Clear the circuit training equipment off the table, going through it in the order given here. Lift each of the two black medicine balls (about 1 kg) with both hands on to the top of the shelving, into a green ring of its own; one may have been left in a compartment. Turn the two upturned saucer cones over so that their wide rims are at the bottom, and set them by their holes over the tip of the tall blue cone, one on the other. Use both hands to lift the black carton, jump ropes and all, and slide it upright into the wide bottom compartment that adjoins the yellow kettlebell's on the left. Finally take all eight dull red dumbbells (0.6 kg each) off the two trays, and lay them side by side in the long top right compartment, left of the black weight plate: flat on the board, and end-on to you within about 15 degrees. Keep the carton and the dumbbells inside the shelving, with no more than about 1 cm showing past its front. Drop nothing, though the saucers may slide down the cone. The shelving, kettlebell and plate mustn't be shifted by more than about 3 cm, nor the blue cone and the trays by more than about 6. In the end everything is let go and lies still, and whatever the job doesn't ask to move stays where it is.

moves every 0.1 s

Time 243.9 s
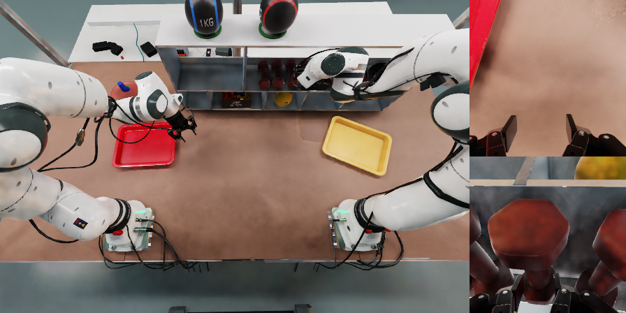C570 R587678433510572568401510505039e621572301 L436711353527594479584489554063e382567290

R491508506499497502500
R491512503499497502500
R493513502498498502500
R495512503
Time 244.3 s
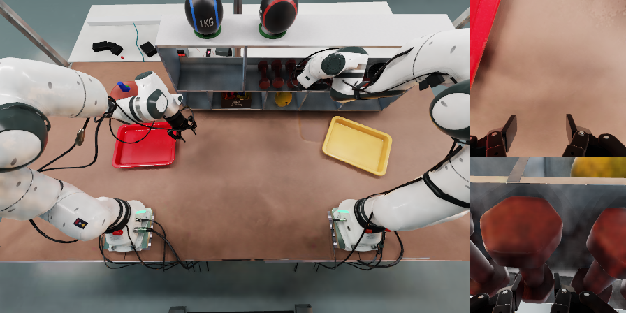C570 R586679434509572568400509503040e621573302 L436711353527594479584489554063e382567290

R497508504
R496506503
R496504502
R496503501
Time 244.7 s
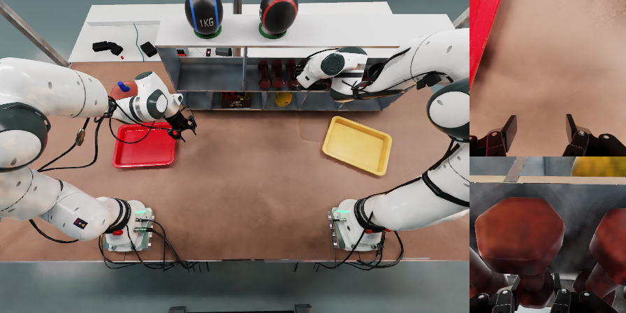C570 R586680435508573568400508503040e621574303 L436711353527594479584489554063e382567290

R496502500
R496501500
R496501499
R496501499
R496501499
R496501499
R496501499
R496497496500499500517
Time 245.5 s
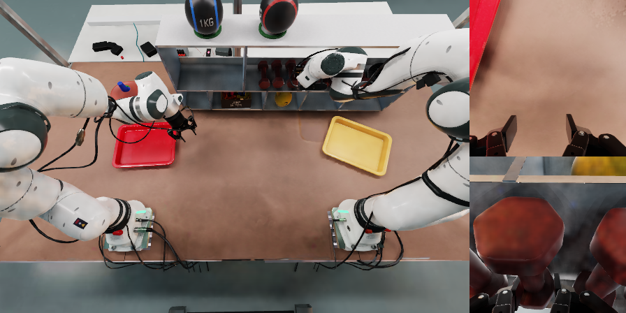C570 R586680435508573568400508503040e621574303 L436711353527594479584489554063e382567290

R496493492500499500517
R495483483500499500517
R500473474500500499505
R504463459
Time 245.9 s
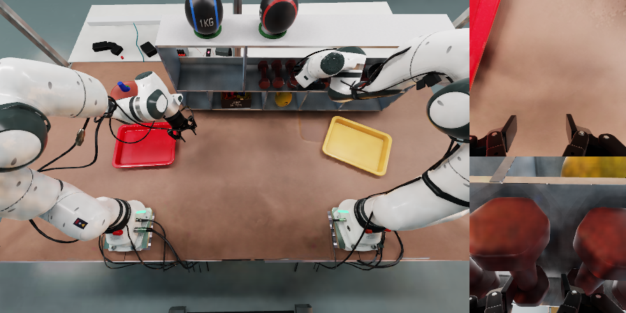C570 R582679434505573568400506502057e621573302 L436711353527594479584489554063e382567290

R506456443
R511454425
R518456413500502496500
R524458407500503496531
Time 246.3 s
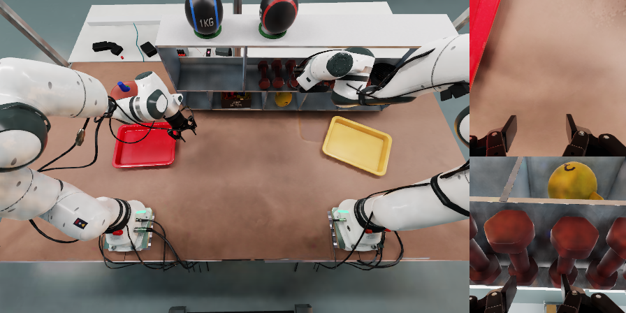C570 R578668420502573568400503499057e623566288 L436711353527594479584489554063e382567290

R528459406500504495531
R529459408500504495531
R528459411500504494519
R527467426500504495506
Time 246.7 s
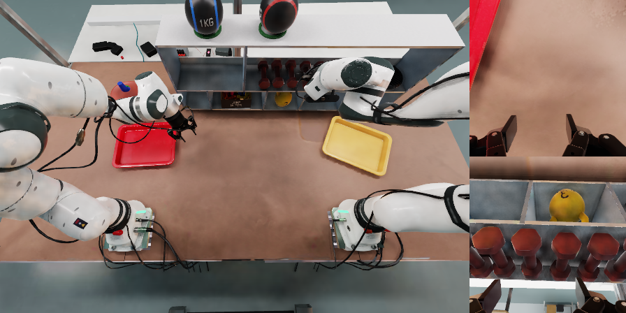C570 R578658401502573568400503499088e626560268 L436711353527594479584489554063e382567290

R526475439500504495500
R526486458500503496500
R524495472500503496500
R523499481500503496500
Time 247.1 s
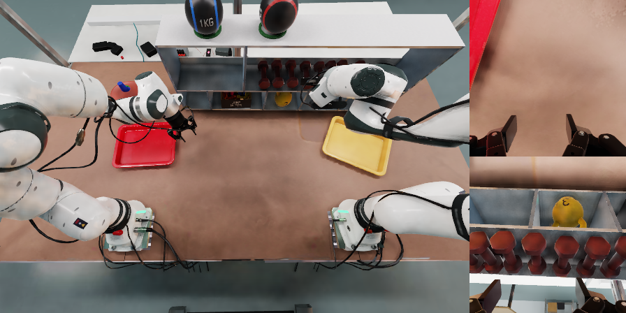C570 R579652390503573569400505500088e630560253 L436711353527594479584489554063e382567290

R521501485499503497500
R520500487499503497500
R520499487500503497500
R517497488500502497500
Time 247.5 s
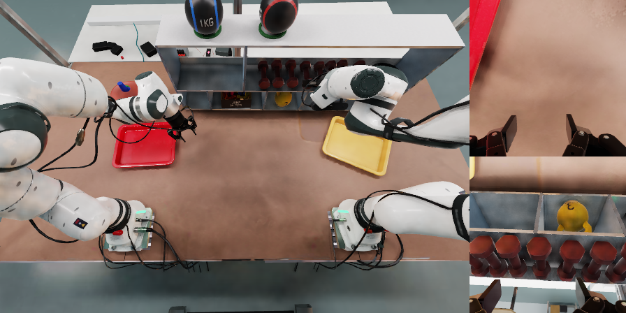C570 R582653389505573568400506501088e630560253 L436711353527594479584489554063e382567290

R511494490
R506493493
R502494496
R500497499
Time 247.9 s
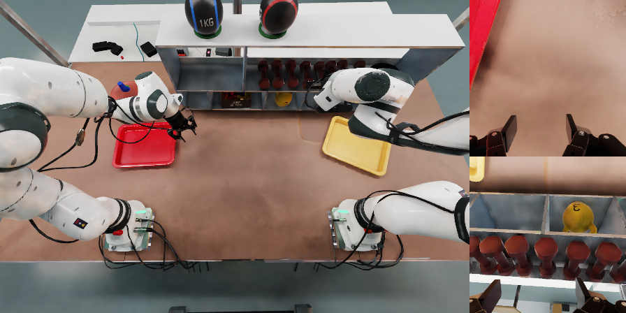C570 R585651386508573568400508502088e632560248 L436711353527594479584489554063e382567290

R499500502
R498502503
R498503503
R498503503
R498503503
R498503503
R498502503
R498502503
R498502503
R498502503
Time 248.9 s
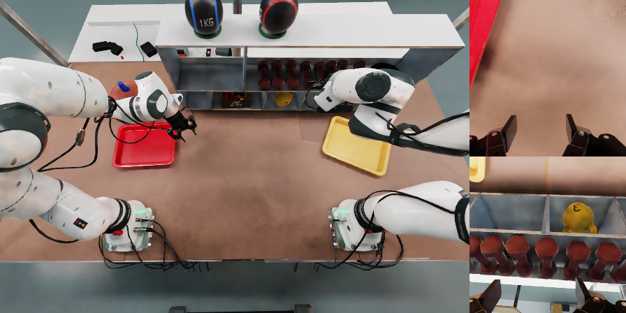C570 R585652385508573568400508502088e632560248 L436711353527594479584489554063e382567290

R498501503
R498499503
R498498503
R498498503
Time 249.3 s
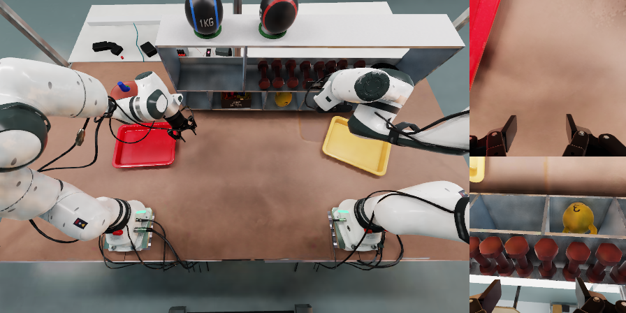C570 R585652386508573568400508502088e632560248 L436711353527594479584489554063e382567290

R499499502
hold
hold
hold
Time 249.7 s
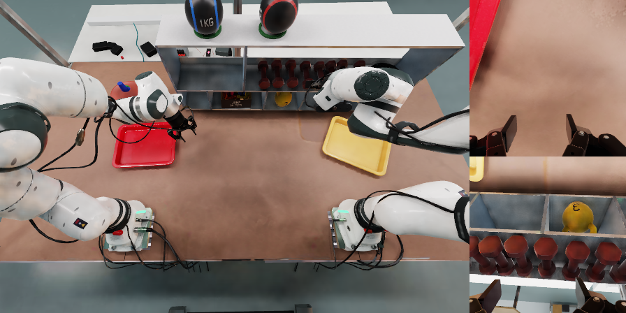C570 R585652386508573568400508502088e632560249 L436711353527594479584489554063e382567290

hold
hold
hold
hold
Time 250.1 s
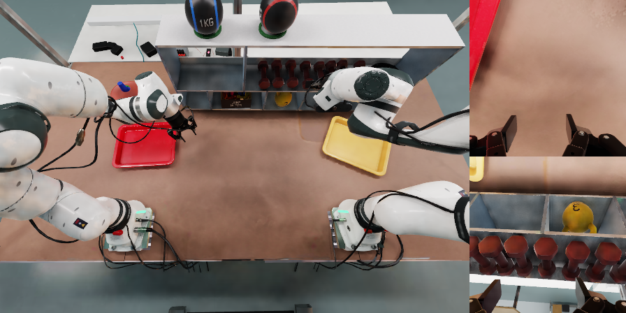C570 R585652386508573568400508502088e632560249 L436711353527594479584489554063e382567290

hold
hold
hold
hold
